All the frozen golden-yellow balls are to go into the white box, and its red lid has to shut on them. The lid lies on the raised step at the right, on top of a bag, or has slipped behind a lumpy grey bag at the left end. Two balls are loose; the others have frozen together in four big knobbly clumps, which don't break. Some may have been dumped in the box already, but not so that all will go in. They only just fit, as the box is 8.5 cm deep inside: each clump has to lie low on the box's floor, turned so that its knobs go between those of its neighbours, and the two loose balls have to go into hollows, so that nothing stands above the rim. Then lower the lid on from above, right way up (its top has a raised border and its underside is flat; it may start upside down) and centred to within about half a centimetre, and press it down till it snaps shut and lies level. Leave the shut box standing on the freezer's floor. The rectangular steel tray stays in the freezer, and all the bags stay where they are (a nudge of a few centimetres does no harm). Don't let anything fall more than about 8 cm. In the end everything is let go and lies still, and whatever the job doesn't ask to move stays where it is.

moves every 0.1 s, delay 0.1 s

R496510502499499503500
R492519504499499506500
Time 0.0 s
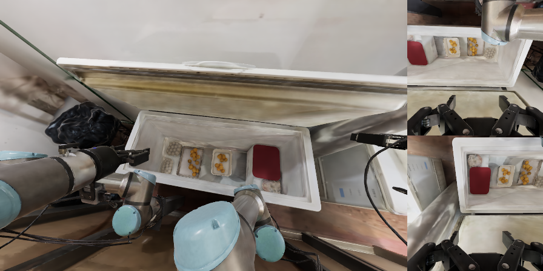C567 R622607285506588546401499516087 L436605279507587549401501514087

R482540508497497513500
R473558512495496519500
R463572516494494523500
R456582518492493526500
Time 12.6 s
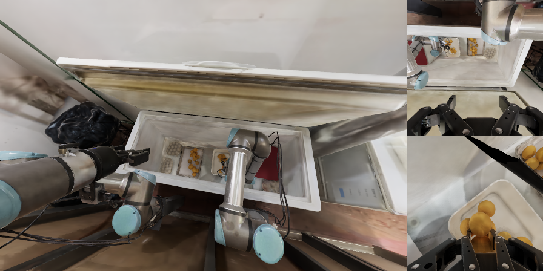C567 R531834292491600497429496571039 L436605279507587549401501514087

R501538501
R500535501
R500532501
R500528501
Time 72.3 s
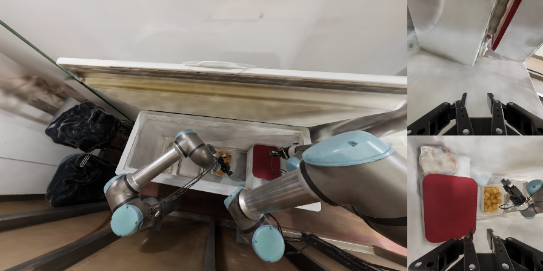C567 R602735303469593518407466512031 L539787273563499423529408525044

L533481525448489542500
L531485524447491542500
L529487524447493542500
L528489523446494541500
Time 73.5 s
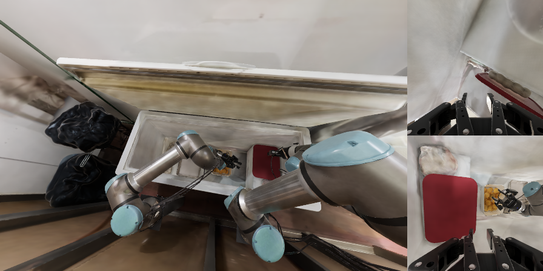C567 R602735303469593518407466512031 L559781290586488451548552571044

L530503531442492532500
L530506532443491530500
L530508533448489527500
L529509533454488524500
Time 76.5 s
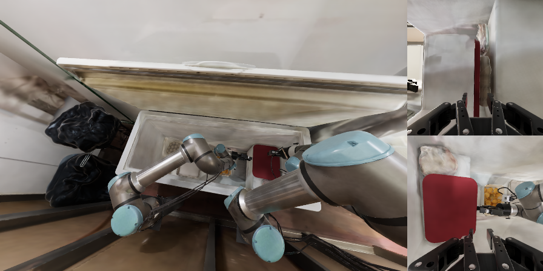C567 R602735303469593518407466512031 L584784304597500478500600500044

L518502496
L512502497
L506502498500500500460
L503502499500500500460
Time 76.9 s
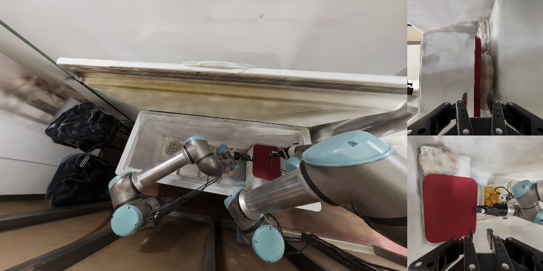C567 R602735303469593518407466512031 L589784303597500478500600500044

L501502500500500500460
L500502500
L500502500500500500468
L499502500500500500482
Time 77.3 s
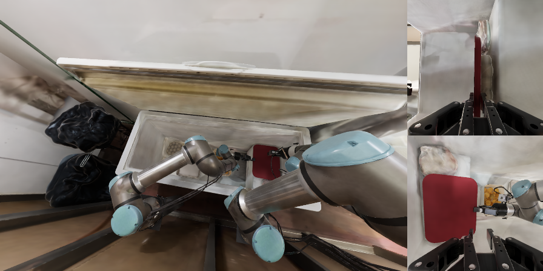C567 R602735303469593518407466512031 L590784303597500478500600500015

L499501500500500500488
L499501500500500500488
L499500500500500500488
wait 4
L497492500
L494484500
L475480503
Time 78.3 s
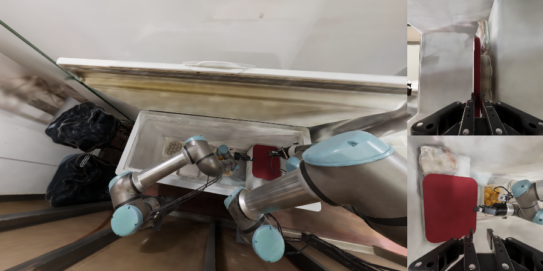C567 R602735303469593518407466512031 L589785303597500478500600500012

L459477505
L436481509
L419486511
L408490513
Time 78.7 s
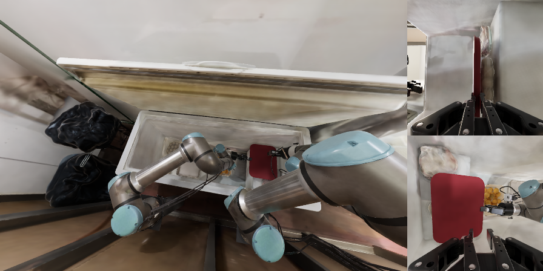C567 R602735303469593518407466512031 L580781303597501478499600500012

L401492513
L398494514
L396494514
L404495511514499497490
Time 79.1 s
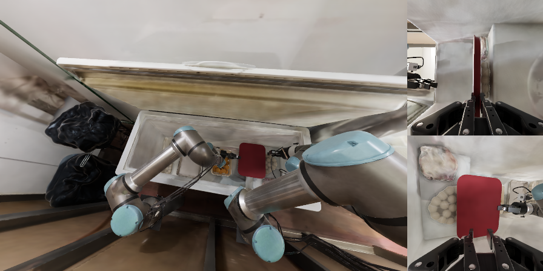C567 R602735303469593518407466512031 L556780307597500478499600500012

L412496509527499495490
L437497506526499495490
L459497504521499496490
L478497503513500497490
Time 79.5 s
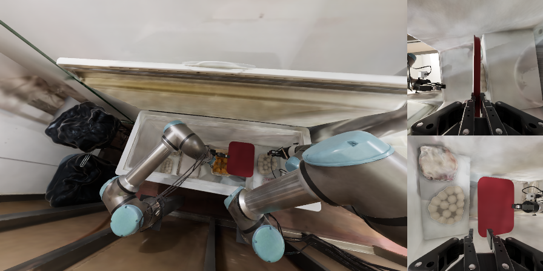C567 R602735303469593518407466512031 L535779309598501478502599515012

L490497502507500498490
L497497502504500499490
L500497502
L501498501
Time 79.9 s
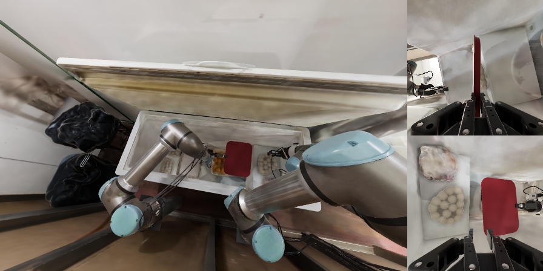C567 R602735303469593518407466512031 L530779309598501479504597523012

L501498501
hold
hold
hold
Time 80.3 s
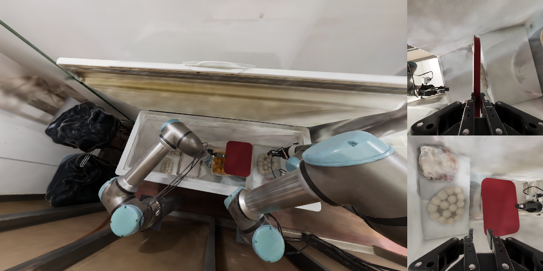C567 R602735303469593518407466512031 L531779309598501479504597524012

L495502499516499497490
L490502498532499494490
L485503497548498491490
L482503498558498490490
L480504498564498489490
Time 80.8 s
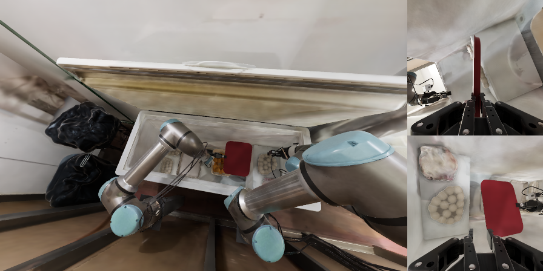C567 R602735303469593518407466512031 L529779309598502480507589544012

L480505498566498489490
L479506499568498489490
L479506500568498490490
L479507501568499491490
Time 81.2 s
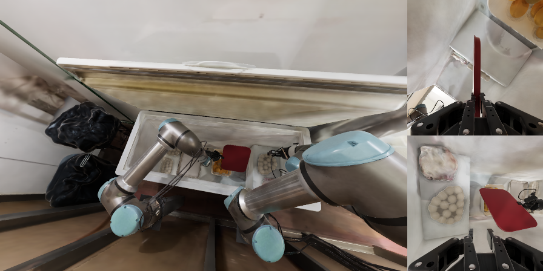C567 R602735303469593518407466512031 L524780308598503483513552584012

L479508501568499491490
L480511501569499492490
L481513501569499492490
L484518501569499493490
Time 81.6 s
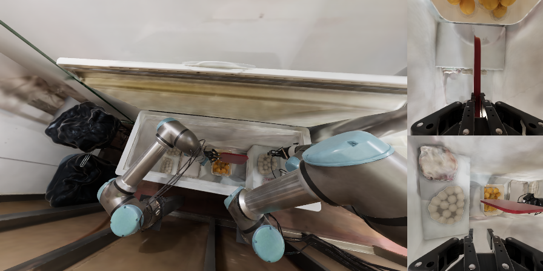C567 R602735303469593518407466512031 L519781309599504486514497599012

L486523500569500493490
L489528500569500494490
L492532500569501495490
L495536500569501495490
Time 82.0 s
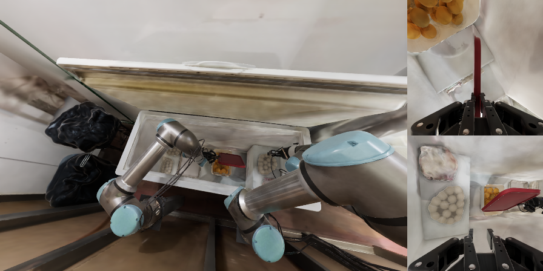C567 R602735303469593518407466512031 L516786309599506489512442581012

L497539500569501496490
L493551500566501496490
L490562500564500496490
L481574502549500497490
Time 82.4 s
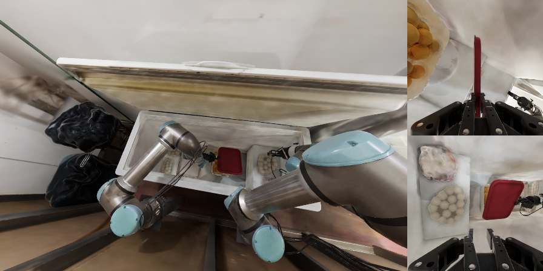C567 R602735303469593518407466512031 L515795309599507492510407536012

L474582503536500498490
L471580504522500499490
L471574503512500500490
L475561502506500500490
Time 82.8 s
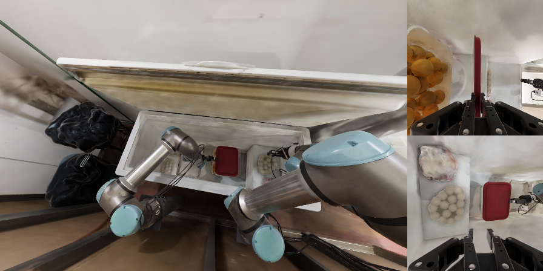C567 R602735303469593518407466512031 L510813311600507495508400503012

L479549501
L485533500
L490521499
L494513498
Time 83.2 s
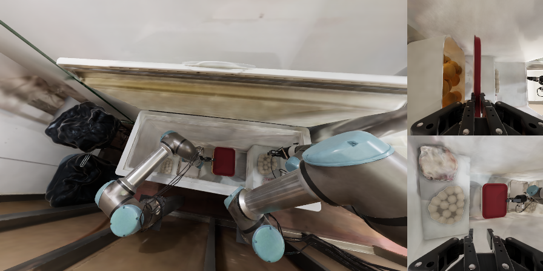C567 R602735303469593518407466512031 L505825311600508495507400499012

L497507498
L498504498
L499502499
L500500499
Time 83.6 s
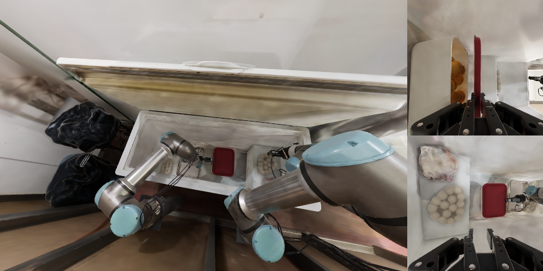C567 R602735303469593518407466512031 L504828311600508495508400499012

hold
L501498500
L501498500
L501498500
L502498501
L502498502
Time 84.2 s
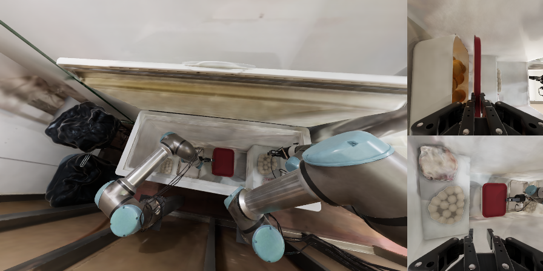C567 R602735303469593518407466512031 L504828311600508495508400499012

L501498502
hold
hold
hold
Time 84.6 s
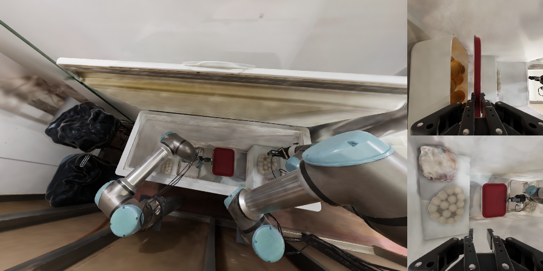C567 R602735303469593518407466512031 L504827311600508495508400499012

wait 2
R488511501500499499495 L494503501499500499490
R477522502499498498495 L489505501499500498490
R458540504498496495489 L485508502499501497490
R443554505496495493489 L482511501499501497490
R432564506496493492487 L485512501
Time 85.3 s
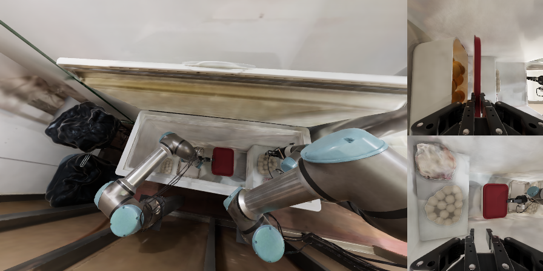C567 R597739303470594517406468510027 L502828312600506495506400499012

R425570506495493491488 L489514500
R421573506495493491488 L493515499
R420575506495493491488 L496515499
R420576506495492491489 L498512499
